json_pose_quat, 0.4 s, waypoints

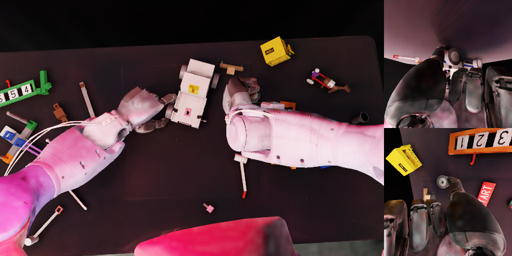R 501 -172 56, 41 -63 -66, -84 -54 -1, 58, tips -58 -55 201, -55 -124 203, -28 -75 101, -8 -76 93, 11 -84 84. L 490 66 25, 15 -43 -89, 84 -42 34, 41, tips -51 70 197, -50 123 196, -28 79 96, -7 80 91, 12 87 82. Camera 240 24 946, 20 -2 -98, -11 -99 0
{"right": {"position": [0.501, -0.172, 0.056], "rotation": [0.195, 0.796, -0.441, 0.367], "gripper": 0.058, "thumb": [-0.058, -0.055, 0.201], "index": [-0.055, -0.124, 0.203], "middle": [-0.028, -0.075, 0.101], "ring": [-0.008, -0.076, 0.093], "little": [0.011, -0.084, 0.084]}, "left": {"position": [0.490, 0.066, 0.025], "rotation": [0.229, 0.841, 0.489, -0.043], "gripper": 0.041, "thumb": [-0.051, 0.070, 0.197], "index": [-0.050, 0.123, 0.196], "middle": [-0.028, 0.079, 0.096], "ring": [-0.007, 0.080, 0.091], "little": [0.012, 0.087, 0.082]}}

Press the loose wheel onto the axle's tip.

{"right": {"position": [0.502, -0.174, 0.053], "rotation": [0.200, 0.796, -0.436, 0.370], "gripper": 0.060}, "left": {"rotation": [0.229, 0.840, 0.489, -0.043], "gripper": 0.000}}
